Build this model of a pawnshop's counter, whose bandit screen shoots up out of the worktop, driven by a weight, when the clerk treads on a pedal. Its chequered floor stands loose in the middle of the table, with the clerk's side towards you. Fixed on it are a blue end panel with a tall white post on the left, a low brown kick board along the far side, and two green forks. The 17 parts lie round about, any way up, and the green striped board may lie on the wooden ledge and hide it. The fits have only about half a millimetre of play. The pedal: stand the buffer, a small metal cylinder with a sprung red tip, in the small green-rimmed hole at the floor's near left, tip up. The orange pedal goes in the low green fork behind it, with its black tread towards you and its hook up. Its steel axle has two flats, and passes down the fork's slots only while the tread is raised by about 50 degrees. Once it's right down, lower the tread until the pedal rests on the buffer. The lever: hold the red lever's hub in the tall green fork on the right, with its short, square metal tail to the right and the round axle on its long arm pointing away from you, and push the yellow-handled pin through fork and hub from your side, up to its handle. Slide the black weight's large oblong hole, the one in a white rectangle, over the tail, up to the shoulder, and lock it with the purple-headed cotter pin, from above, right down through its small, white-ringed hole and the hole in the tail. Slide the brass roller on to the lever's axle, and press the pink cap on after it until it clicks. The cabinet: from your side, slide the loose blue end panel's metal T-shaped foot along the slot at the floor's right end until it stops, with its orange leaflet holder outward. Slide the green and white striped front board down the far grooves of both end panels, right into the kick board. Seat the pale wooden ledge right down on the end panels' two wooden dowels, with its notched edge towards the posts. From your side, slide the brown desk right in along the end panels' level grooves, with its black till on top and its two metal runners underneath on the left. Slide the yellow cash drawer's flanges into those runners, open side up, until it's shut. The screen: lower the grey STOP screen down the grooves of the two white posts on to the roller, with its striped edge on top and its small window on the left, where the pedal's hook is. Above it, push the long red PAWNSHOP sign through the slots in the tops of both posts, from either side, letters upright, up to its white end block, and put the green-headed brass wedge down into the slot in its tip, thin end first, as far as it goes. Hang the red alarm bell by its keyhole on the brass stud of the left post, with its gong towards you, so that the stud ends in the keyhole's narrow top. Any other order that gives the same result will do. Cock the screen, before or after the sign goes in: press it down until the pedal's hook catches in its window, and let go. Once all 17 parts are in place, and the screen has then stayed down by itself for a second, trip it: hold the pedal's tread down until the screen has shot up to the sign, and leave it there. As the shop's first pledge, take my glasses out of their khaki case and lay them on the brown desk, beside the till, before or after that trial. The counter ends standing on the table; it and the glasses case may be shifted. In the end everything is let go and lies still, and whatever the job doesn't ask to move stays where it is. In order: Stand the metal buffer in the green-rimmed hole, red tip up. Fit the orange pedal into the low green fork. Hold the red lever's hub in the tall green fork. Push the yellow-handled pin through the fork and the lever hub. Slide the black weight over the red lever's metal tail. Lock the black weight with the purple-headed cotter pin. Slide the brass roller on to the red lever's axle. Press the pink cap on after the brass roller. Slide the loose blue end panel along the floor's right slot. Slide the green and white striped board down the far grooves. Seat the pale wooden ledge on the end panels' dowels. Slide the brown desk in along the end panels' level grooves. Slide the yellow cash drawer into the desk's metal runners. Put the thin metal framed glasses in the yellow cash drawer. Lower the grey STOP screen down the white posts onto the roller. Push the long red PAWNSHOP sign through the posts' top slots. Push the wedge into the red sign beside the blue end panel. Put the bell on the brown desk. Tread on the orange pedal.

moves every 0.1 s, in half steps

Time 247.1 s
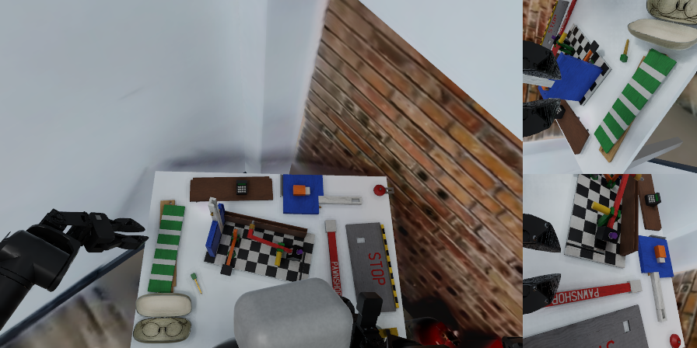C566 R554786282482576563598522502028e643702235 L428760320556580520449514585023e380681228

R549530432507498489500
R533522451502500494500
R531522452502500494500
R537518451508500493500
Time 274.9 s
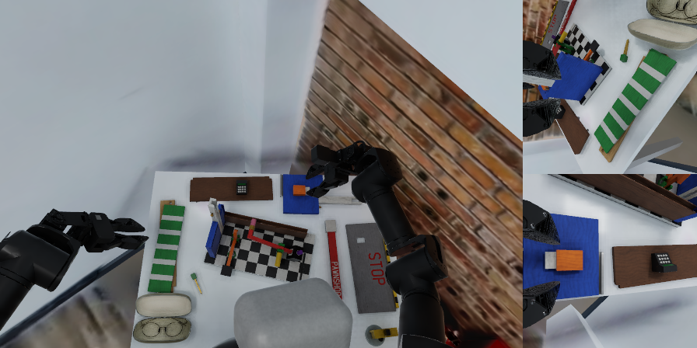C566 R542802372450586501501500600048e590726289 L428759320556580520449514585024e380681228

R487522493
R492522495
R492520499
R490520497498502500500
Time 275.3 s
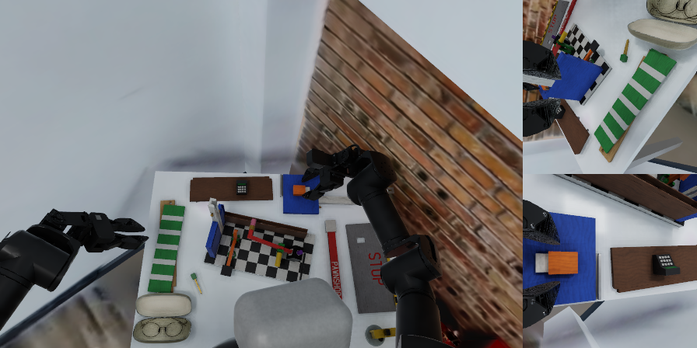C566 R539806371450586500501501600048e587727289 L428759320556580520449514585024e380681228

R492514499
R494512498
R496508500
R498508500
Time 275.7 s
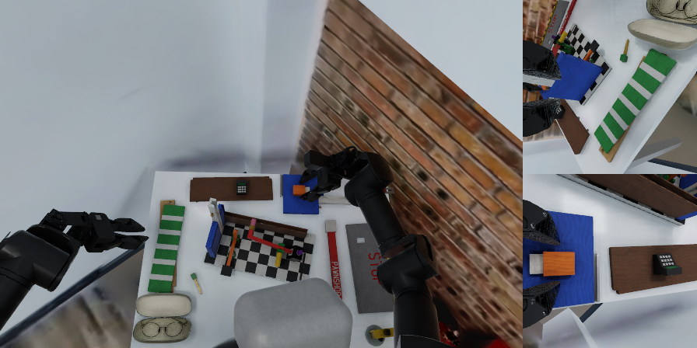C566 R538808371449586500502501600048e585727290 L428759320556580520449514585024e380681228

R496510500
R494512500
R498510500
R502504500
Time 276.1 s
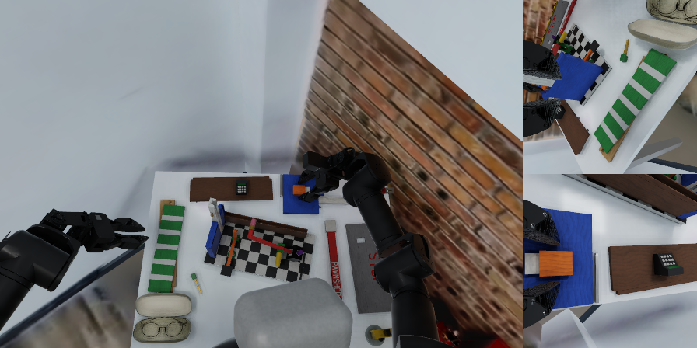C566 R537809371449586500502501600048e584727290 L428759320556580520449514585024e380681228

hold
hold
hold
hold
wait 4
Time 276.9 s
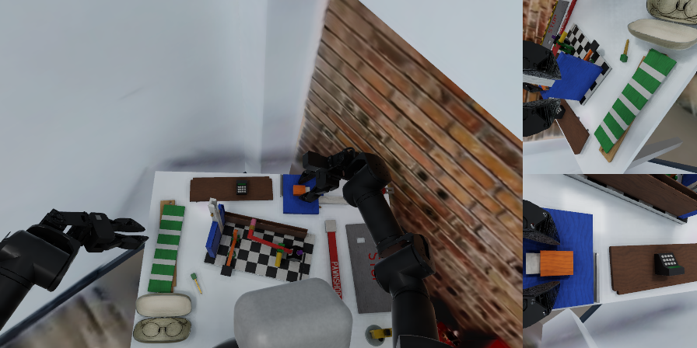C566 R537809371450586500502501600048e584727290 L428759320556580520449514585024e380681228

R500500500500500500460
R500500500500500500460
R500500500500500500460
R500500500500500500469
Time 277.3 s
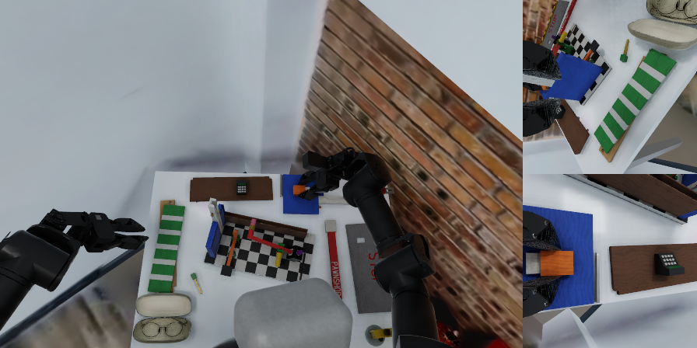C566 R537810371450586500502501600032e584727290 L428759320556580520449514585024e380681228

R500500500500500500469
R500500500500500500469
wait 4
R500488500
R500478500
R502462498504496500490
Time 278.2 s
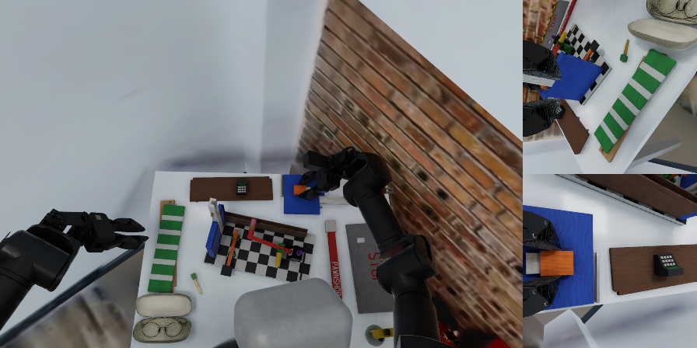C566 R538808371450587500502502600032e585727290 L428759320556580520449514585024e380681228

R502452496508492501490
R511452485516486501490
R518458479520482499490
R526468468524476498490
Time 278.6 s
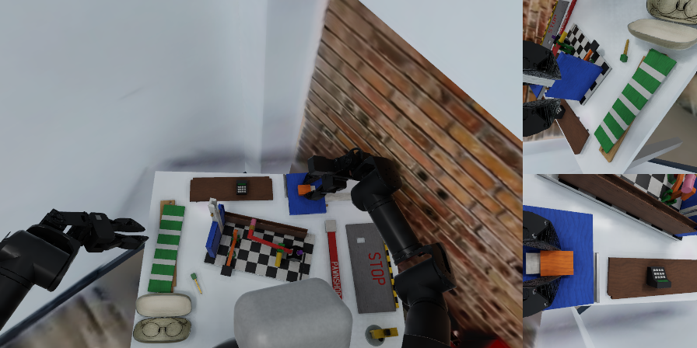C566 R541799367451587504491490599032e597730283 L428759320556580520449514585024e380681228

R526472466528472498490
R531476464528472498490
R529474462528472498490
R529474464530472498490
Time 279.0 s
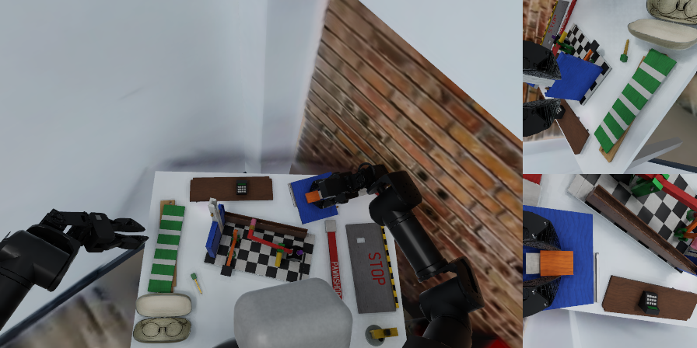C566 R547794360451586511471471591032e611730273 L428759320556580520449514585024e380681228

R527474464530472498490
R529476462528474496490
R529474462528474496490
R527474462528472498490
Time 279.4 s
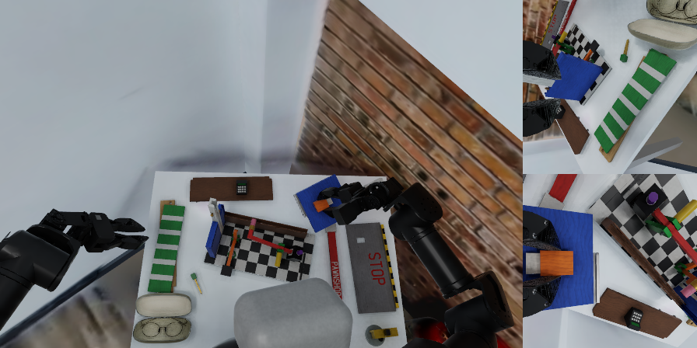C566 R553790352450584519453455576032e622727263 L428759320556580520449514585024e380681228

R527476462528474498490
R525478460528474498490
R519478457528472498490
R517480455526472498490
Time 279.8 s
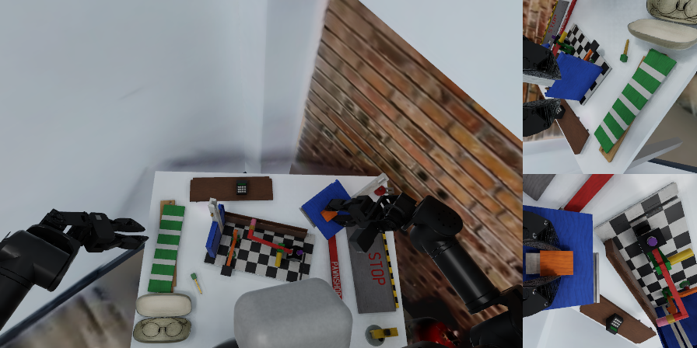C566 R557786343447581525439443555032e631720254 L428759320556580520449514585024e380681228

R515482453526474498490
R513484453528474496490
R510484451528472496490
R508484449528472498490
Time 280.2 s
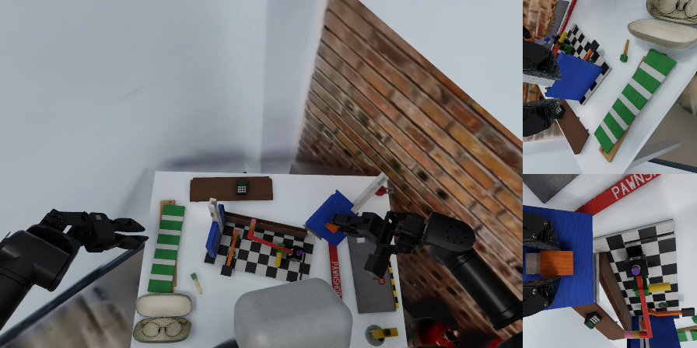C566 R560783334443577530429436529032e638711247 L428759320556580520449514585024e380681228

R510484451528472498490
R510484449526472496490
R508484449526472496490
R506486449526472498490
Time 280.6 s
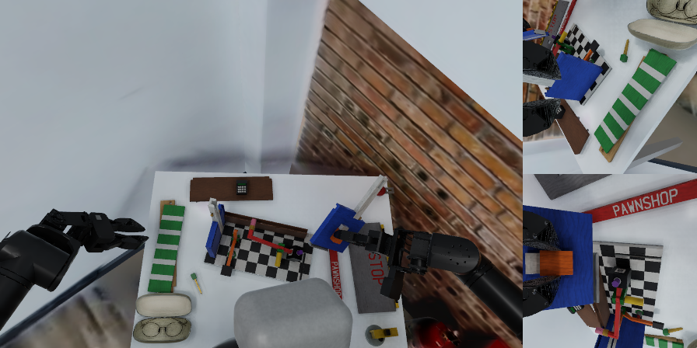C566 R562780324439571533425434502032e643698240 L428759320556580520449514585024e380681228

R504490448526472498490
R498494446526474496490
R492498442526472496490
R485502439524470498490
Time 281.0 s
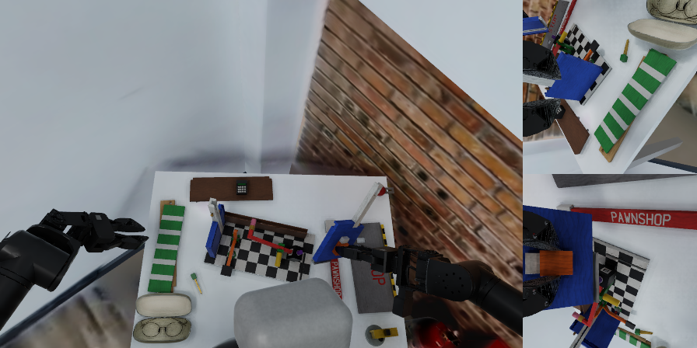C566 R562779316434567535425438477032e645685237 L428759320556580520449514585024e380681228

R486504443524472498490
R484504445524474498490
R484504443524472498490
R484504445524472498490e498476506
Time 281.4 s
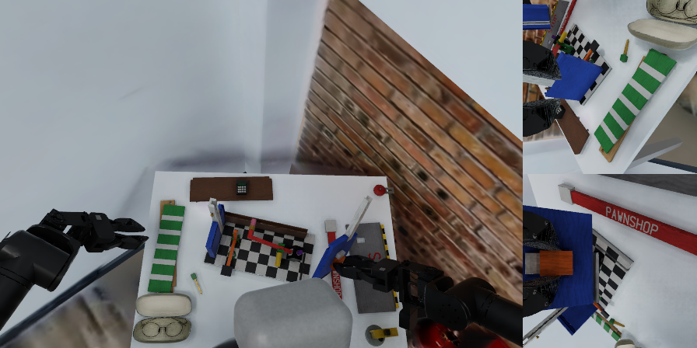C566 R559779305428561533432448448032e645678237 L428759320556580520449514585024e380681228

R484506447526474498490e498482506
R478510449524472496490
R473512454524472498490
R466512470526474500490
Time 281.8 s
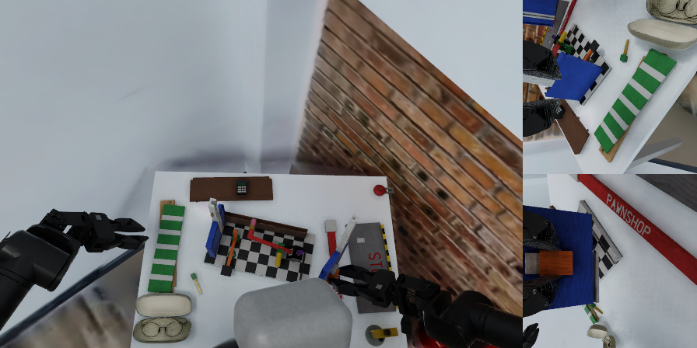C566 R554781296423557530444463426032e645678237 L428759320556580520449514585024e380681228

R462518475526474498490
R458520481526474498490
R457518485526474500490
R457518487526474500490
